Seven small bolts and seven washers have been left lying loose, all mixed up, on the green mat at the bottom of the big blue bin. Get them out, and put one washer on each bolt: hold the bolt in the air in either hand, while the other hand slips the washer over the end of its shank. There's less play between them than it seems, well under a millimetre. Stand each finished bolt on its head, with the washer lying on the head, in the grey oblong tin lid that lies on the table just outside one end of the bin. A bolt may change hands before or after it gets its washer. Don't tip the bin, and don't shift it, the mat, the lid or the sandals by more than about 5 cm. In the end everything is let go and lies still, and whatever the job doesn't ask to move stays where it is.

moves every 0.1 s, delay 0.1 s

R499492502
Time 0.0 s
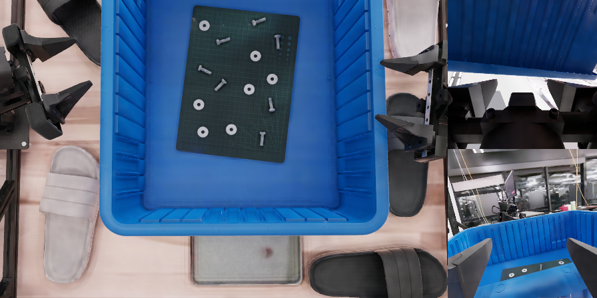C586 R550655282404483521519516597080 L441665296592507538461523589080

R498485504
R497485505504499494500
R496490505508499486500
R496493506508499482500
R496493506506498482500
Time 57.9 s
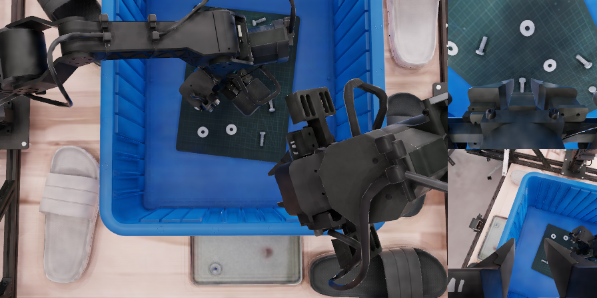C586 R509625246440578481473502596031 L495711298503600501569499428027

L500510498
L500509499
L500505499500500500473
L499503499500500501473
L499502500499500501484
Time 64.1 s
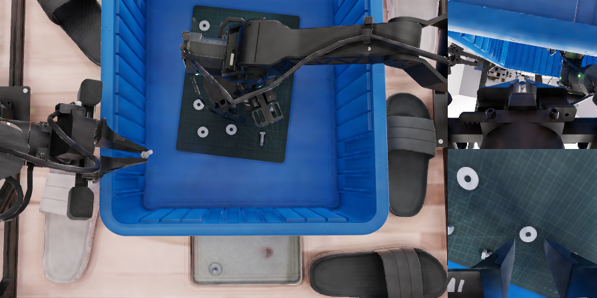C586 R506710294498600500466499594031 L468655257589544490502517598010

R500508500
R500508500
R500507501
R501507500
R500505500
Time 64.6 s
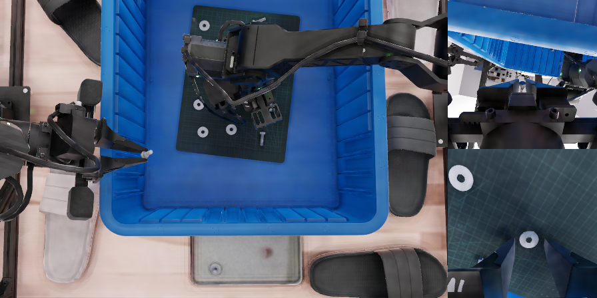C586 R506714294498600500466499594031 L468655257589544490502517598010

R500504500
R500502500500500500468
R500501500500500500469
R500501500500500500480
R501501500500500500481
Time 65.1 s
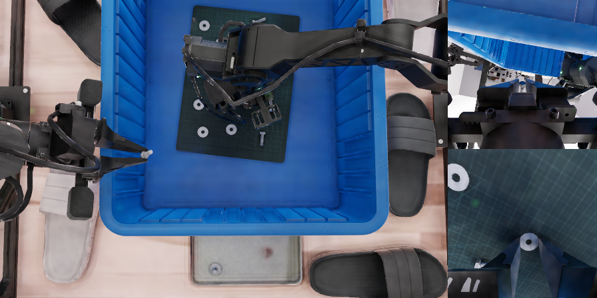C586 R506714294498600500466499594020 L468655257589544490502517598010

R501501500500500500481
R501493500
R501486500
R501473500
R501465500
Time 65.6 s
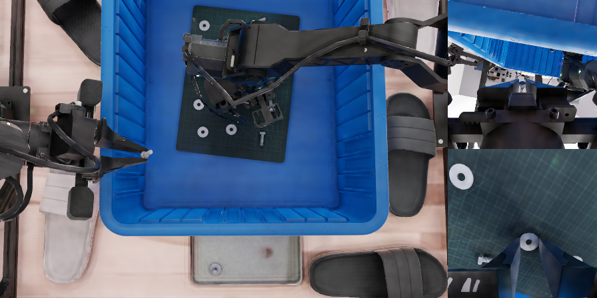C586 R507710294499600500466499594020 L468655257589544490502517598010

R500476500
R500491500
hold
hold
hold
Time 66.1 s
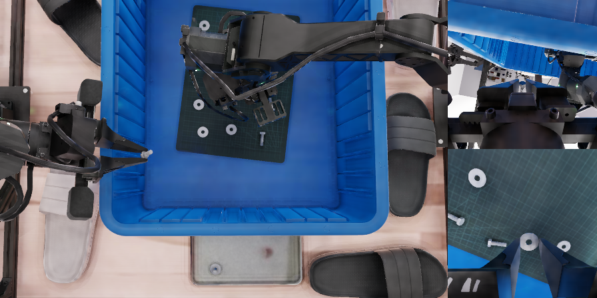C586 R507704294498600500466499594020 L468655257589544490502517598010

R498496498500501502490
R495486490500504506490
R492471480499507511490
R491457471498510516490
R492448464495512520490
R496441459493513522490
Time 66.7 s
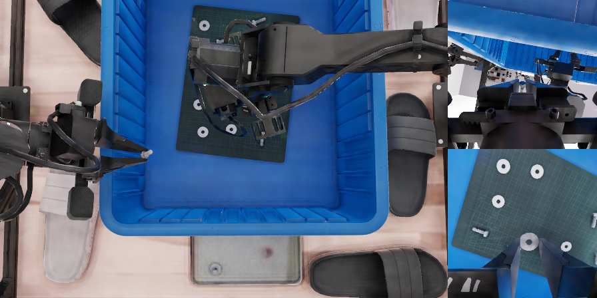C586 R503691285482598500477495597020 L468655257589544490502517598010

R501438458490512523490
R506439459487511522490
R510444462486510520490
R513451467486508517490
R513462476488506512490
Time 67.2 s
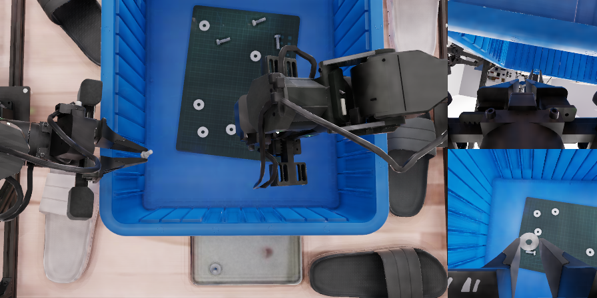C586 R505660264444582490498511599020 L468655257589544490502517598010

R508477487492504507490
R504490494497501503490
R501498499
hold
hold
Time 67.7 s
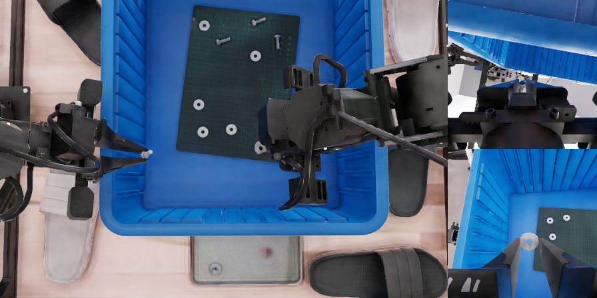C586 R507654260439578486500518598020 L468655257589544490502517598010

hold
L504500499
L516501498
L531502496
L543505496
L550510497
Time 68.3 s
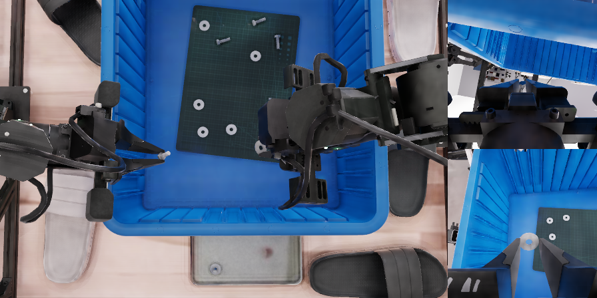C586 R507654260439578486500517598020 L478656256589545491501518598010

L553515500
L549517502
L539516503
L525511502
L511504501
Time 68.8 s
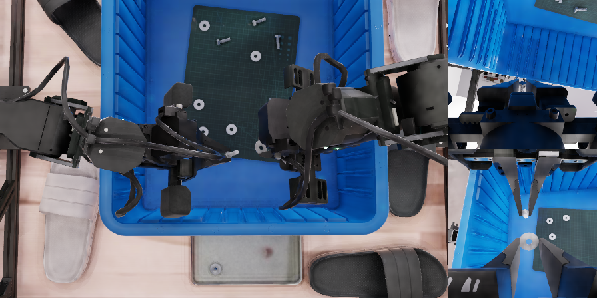C586 R507654260439578486500517598020 L499664257589545491501518598010

L502501500
hold
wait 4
R498501499500500502490
R494504499500501505490
R490506500500502508490
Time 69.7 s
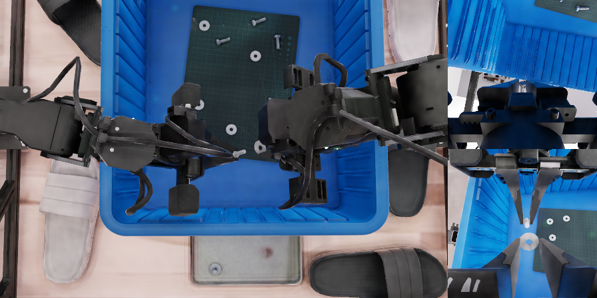C586 R507654260438577486500518598020 L500664257589545491501518598010

R489507500499502510490
R491506499499502510490
R494504499500501507490
R498501500500501503490
hold
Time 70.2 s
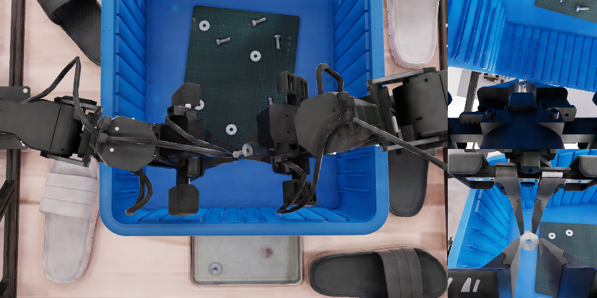C586 R502657260427567487500518598020 L500664257589545491501518598010

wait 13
R500501500
R501504500
R501503500
R500502500
R499502500
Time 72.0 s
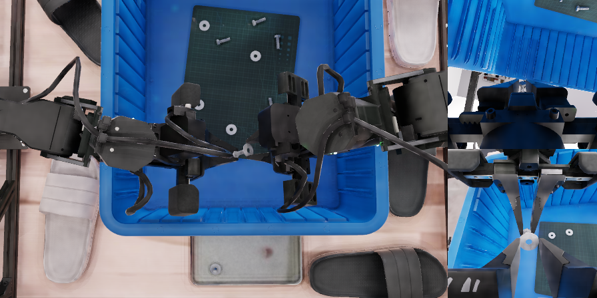C586 R503658260427567487500518598020 L500664257589545491501518598010

R498503500
R498503500
R498502500
R499502500
R498503499
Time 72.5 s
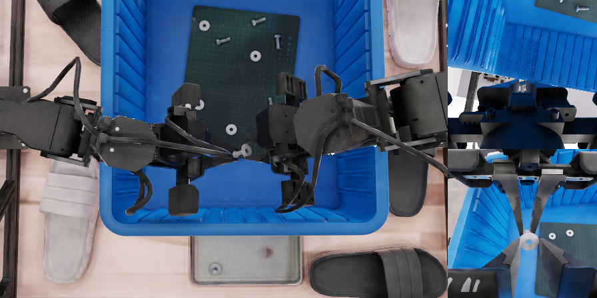C586 R502658260427567487500518598020 L500664257589545491501518598010

R498504499
R498504500
R499504500
R500500500
R500500500
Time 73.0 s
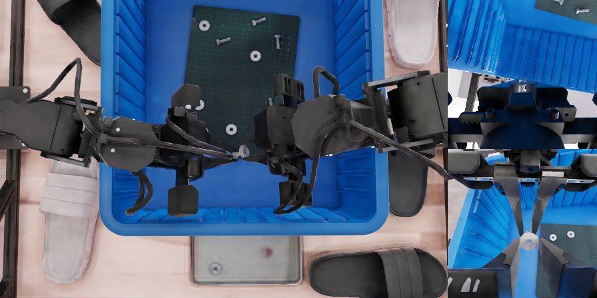C586 R501659259426567487500518598020 L500665257588546490502518598010

hold
R500502500
R500502500
R500502500
R499501501
R498499502501501500490
R498500500
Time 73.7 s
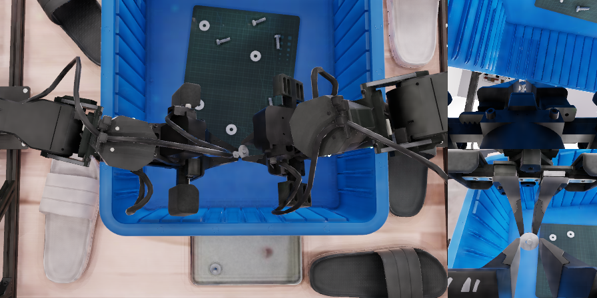C586 R501659259427567488500518598020 L500664257589545490502518598010

R499501500500500499490
R499502500
R499502500500500501490
R498503499
R498503499
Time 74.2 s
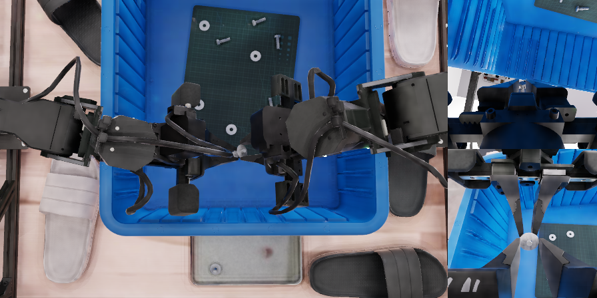C586 R500660259427567488500518598020 L500664257589545491501518598010

hold
hold
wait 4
R500499501500500500514
R500499500500499500505
hold
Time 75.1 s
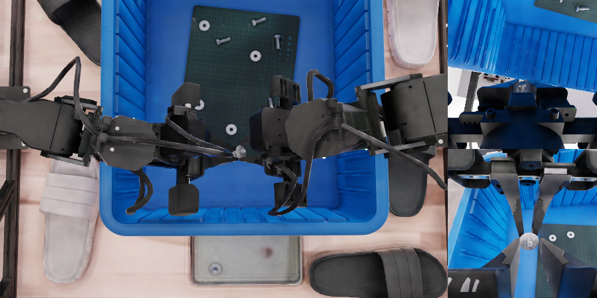C586 R500660259427567488500517598024 L500664257589545491501518598010

hold
hold
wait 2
R500500500500500500495
R499499500499500500495
R499500500499500500477
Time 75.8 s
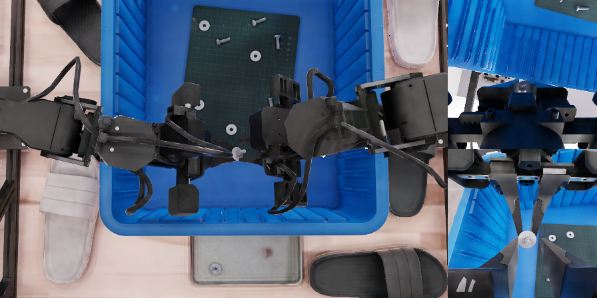C586 R500660259427567488500518598021 L500664257589545491501518598010

R500501500500500500479
R500501500500500500490
hold
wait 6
L500500499500500500519
L500500500500500500519
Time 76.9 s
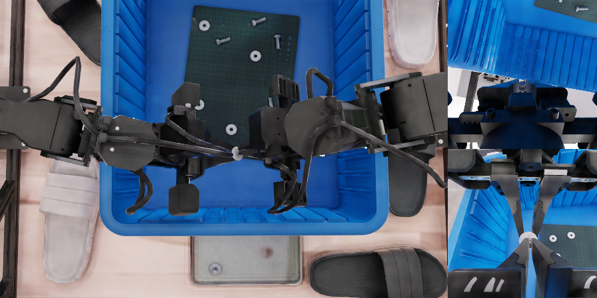C586 R500660259427567488500518598003 L500664257589545491501518598011

L500500499500500499516
hold
hold
hold
hold
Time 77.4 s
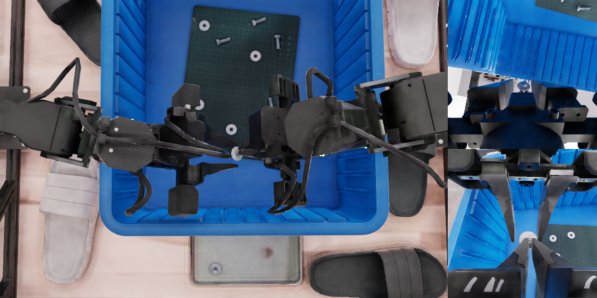C586 R500660259427567488500518598003 L500664257589545490502518598028

L491493501
L482488502
L477482513
L476478523
L486486517
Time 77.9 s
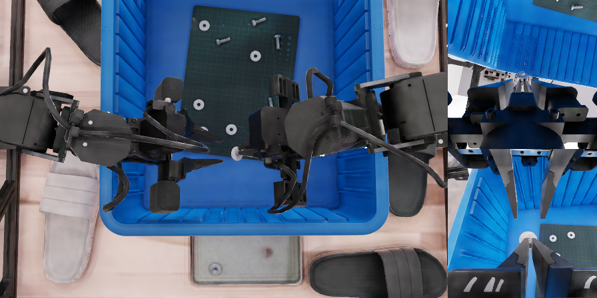C586 R500660259427567488500518598003 L492657262589544491501518598028

L495496505
hold
hold
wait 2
R500485484497500501497
R499470469494500503497
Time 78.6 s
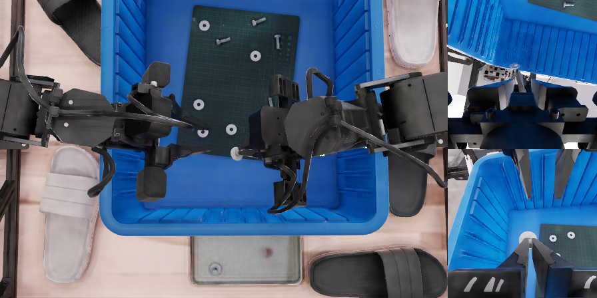C586 R500659258427567487500519598003 L491656263589544490502518598028

R499463459491500504497
R499467458490500504497
R498469456490500504497
R498470454490499503497
R499469455490499503497
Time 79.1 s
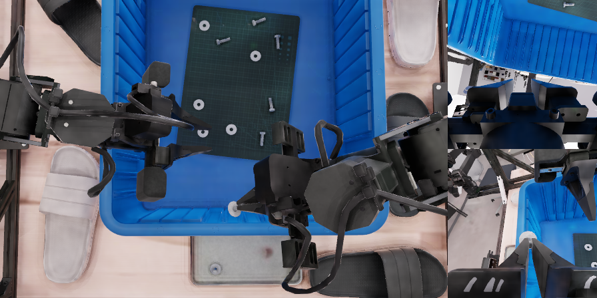C586 R499643238422559478498533594003 L491656263589544490502518598028

R499470455490499502497
R499471454489500502497
R499471454489499502497
R499471454489499501497
R498471454489499501497
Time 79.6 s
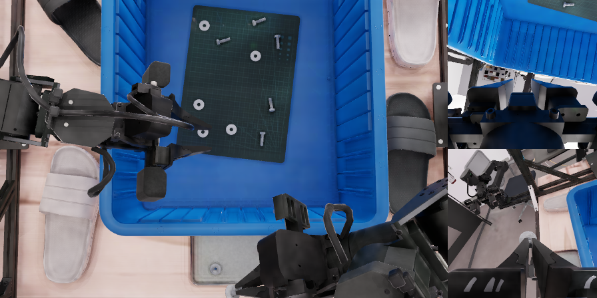C586 R498627212421550466495550586003 L491656263589544491502518598028

R498471454488499501497
R499472454487498501497
R500482473492499500497
R500494491
hold
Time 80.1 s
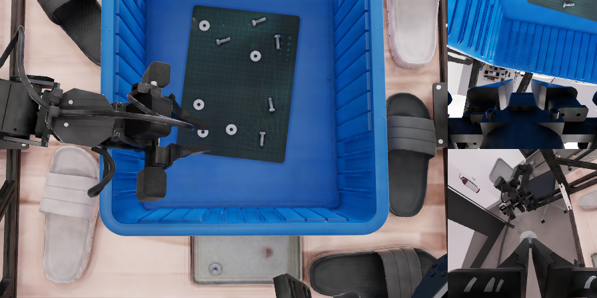C586 R497617195421544458494563577003 L491656263589544491502518598028

R499502500
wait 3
R496513497503499498497
R487546492510498492497
R480588487519497484497
R480623489526495477497
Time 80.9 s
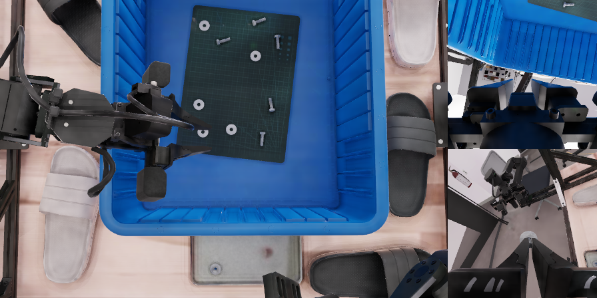C586 R493634193427557463498553585003 L491656263589544491502518598028

R486642496529494473497
R497643504528493472497
R507629511524493474497
R513602515519494478497
R512563511512496486497
